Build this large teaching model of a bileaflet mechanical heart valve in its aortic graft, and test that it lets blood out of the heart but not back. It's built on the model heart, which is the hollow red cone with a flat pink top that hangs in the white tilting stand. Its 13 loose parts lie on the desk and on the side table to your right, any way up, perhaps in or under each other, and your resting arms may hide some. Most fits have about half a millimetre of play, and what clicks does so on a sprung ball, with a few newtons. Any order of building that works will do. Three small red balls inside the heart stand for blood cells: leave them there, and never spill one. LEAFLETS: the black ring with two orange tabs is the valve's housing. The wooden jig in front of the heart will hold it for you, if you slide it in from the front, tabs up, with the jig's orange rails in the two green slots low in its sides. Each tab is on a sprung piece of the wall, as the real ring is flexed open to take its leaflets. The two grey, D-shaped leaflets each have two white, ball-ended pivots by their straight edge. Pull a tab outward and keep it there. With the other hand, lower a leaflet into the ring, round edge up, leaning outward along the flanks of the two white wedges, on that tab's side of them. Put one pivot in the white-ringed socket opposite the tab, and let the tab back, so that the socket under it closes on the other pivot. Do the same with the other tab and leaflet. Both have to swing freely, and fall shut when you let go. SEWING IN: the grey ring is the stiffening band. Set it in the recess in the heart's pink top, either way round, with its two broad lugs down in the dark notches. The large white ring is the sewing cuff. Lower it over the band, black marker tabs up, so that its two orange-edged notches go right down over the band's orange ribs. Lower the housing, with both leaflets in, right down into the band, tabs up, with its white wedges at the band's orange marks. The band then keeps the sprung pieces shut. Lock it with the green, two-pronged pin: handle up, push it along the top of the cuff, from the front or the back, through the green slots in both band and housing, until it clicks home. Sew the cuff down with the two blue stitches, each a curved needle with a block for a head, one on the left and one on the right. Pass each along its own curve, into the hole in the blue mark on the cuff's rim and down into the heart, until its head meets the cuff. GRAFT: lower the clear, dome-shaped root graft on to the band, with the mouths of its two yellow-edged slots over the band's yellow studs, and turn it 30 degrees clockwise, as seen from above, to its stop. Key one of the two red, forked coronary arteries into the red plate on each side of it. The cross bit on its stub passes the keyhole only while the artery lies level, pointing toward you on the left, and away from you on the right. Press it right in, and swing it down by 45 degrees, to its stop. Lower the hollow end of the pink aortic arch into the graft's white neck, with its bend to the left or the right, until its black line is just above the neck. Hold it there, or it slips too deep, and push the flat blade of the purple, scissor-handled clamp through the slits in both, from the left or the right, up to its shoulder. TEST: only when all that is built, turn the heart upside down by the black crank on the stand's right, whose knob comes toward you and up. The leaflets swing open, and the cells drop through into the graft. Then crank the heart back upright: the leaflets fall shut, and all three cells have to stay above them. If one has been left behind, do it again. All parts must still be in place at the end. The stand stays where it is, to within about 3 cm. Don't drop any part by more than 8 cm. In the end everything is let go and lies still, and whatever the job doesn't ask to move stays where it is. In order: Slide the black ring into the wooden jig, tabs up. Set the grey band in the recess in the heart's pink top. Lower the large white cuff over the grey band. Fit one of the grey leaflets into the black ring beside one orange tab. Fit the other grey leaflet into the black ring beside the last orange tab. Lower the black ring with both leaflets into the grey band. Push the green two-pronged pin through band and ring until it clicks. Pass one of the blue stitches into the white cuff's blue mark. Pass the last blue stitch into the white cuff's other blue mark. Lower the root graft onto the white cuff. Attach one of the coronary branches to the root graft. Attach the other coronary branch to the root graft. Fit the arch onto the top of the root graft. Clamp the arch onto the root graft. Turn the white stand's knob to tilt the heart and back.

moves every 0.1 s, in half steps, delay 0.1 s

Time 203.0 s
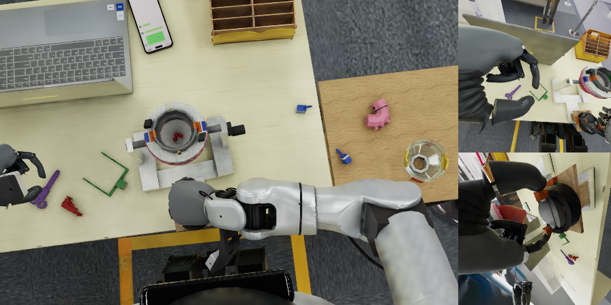C579 R483782276496594535401491511070e569731266 L414745284570567478484484402016e371721205

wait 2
R501500496502502501490
R502502491
R501502488503500502490
R501502488
R500500500500500500490
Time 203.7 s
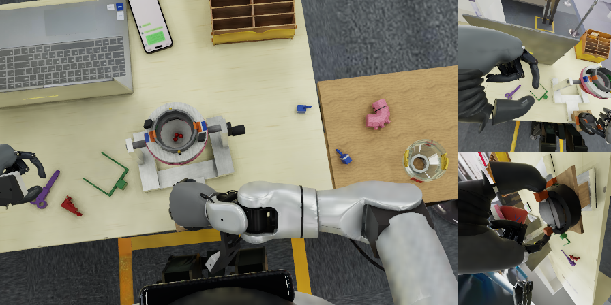C579 R483782276496592538401490513069e570731265 L414745284571567478484484402017e371721205

hold
hold
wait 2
R501500496
R502502491
R500500500
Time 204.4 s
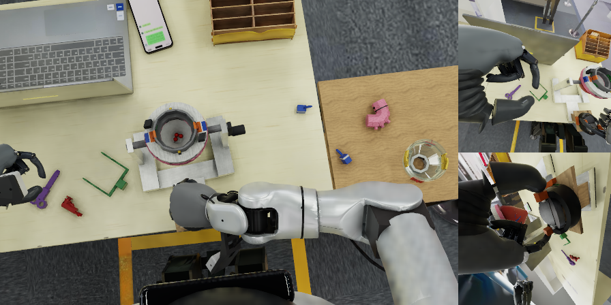C579 R483782275496592538401490513069e570731265 L414745284571567478484484402017e371721205

R500500500
hold
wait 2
R501500496
R502502491
R502502491
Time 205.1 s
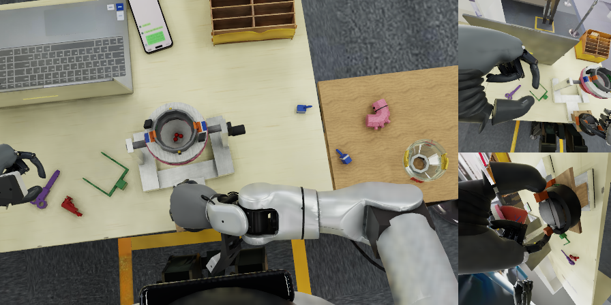C579 R484782275496593538401490513069e570732265 L414745284571567478484484402017e371721205

R502502491
R503502487
R501502488
R501502486
R502502484
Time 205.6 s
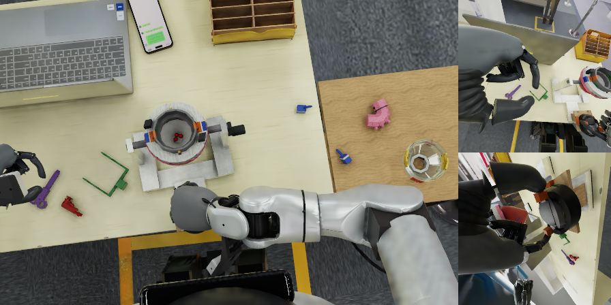C579 R484782274496592538401490513069e571732264 L414745284571567478484484402017e371721205

R503502487
R503502487
R503502487
R501502488
R501502488
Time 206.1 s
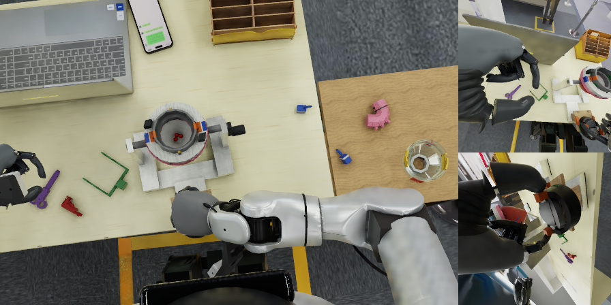C579 R484782271495592538401490513069e571733263 L414745284571567478484484402017e371721205

R503502490
R502502491
R502502494
R502502497
hold
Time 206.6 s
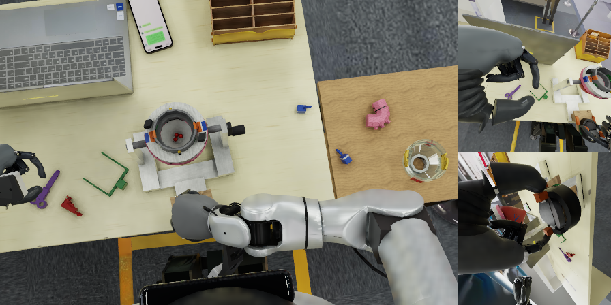C579 R484782270495593538401490513069e572733263 L414745284571567478484484402017e371721205

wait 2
R503490500
R503478500
R497472500
R496474505
R496484505
R498490506
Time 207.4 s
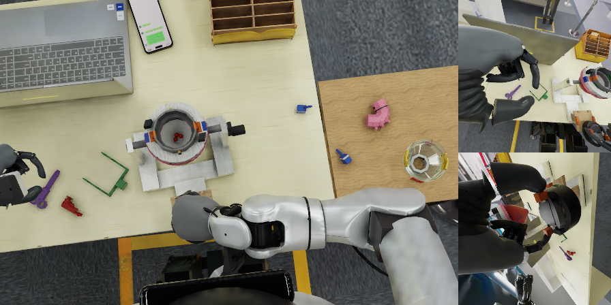C579 R485779269496593537401491512069e572733263 L414745284571567478484484402017e371721205

R498494503
R498496503
R498496503
R498496503
R498496503
R498496503
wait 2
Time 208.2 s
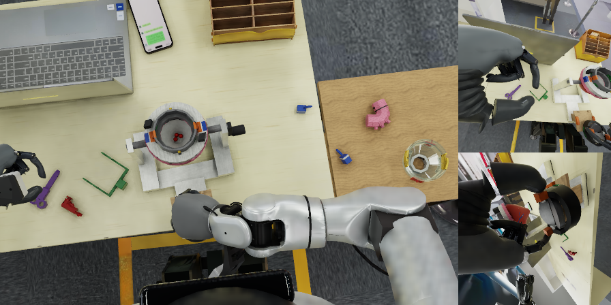C579 R485778270496593537401491513069e572732264 L414745284571567478484484402017e371721205

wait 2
R497484508501498506490 L514504498496500492500
R493470515501496508490 L528510497492500481500
R490442533503492512490 L555518492484498465500
R485420542505488517490e511458544 L574520490480498451500
R483402550510486516490e509446553 L587522489476496443500
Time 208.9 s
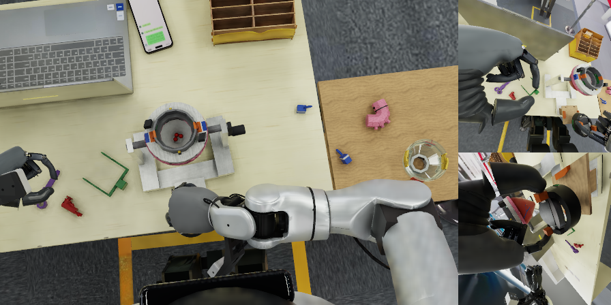C579 R482769273486592537402482507069e573729268 L421746283581552474482480404017e376725205

R486394553515482514490 L590520492474494442500
R483392558515482507490 L591520490473494441500
R482394565514486498490 L590518492471492439500
R481424586510500487490 L591518495467490441500
R482454608503512480490e449418546 L593518494466492443500
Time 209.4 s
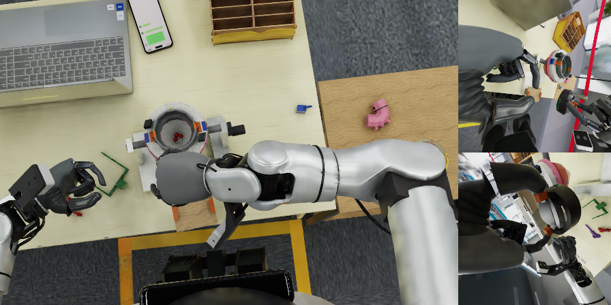C579 R478744287477587543403478492069e571714280 L442751282596498474475469409017e394736205

R487486604495522483490e455438531 L589518494467492448500
R493502599494526488490 L582518496469490453500
R500520574492524494490 L569516496474492462500
R504520556493520499490 L559512496478494470500
R503524528496510499490 L542508498483494479500
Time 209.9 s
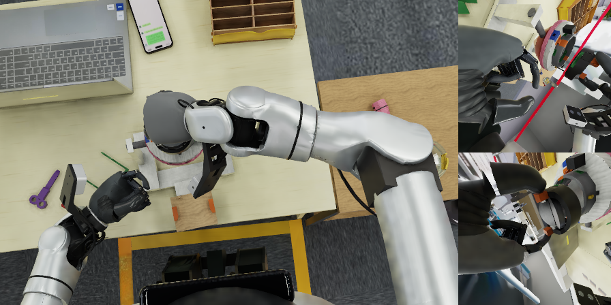C579 R476742310493591541401488511069e562703286 L460755281588455487466457416017e412741204

R501526508 L531508496485496486500
R500518500 L517504498493498492500
R503510500 L507502498
R502506501
R502506501
